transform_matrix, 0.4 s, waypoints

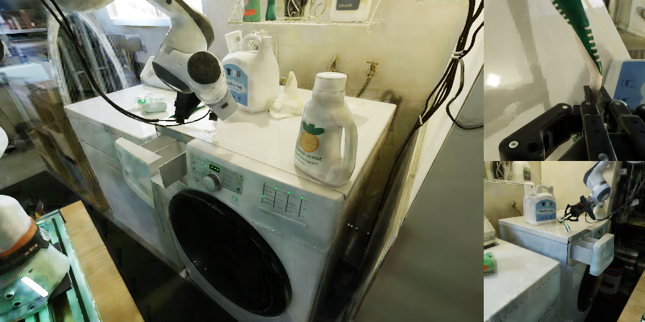R 633 77 49, 52 64 -56, 49 31 81, 11. Camera 162 -583 352, 55 62 -56, 74 -68 -3
matrix: -0.695 0.494 0.522 0.633 0.702 0.309 0.642 0.077 0.156 0.813 -0.561 0.049; gripper: 0.011

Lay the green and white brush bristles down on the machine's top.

matrix: -0.702 0.467 0.537 0.633 0.690 0.261 0.675 0.081 0.175 0.845 -0.506 0.037; gripper: 0.000
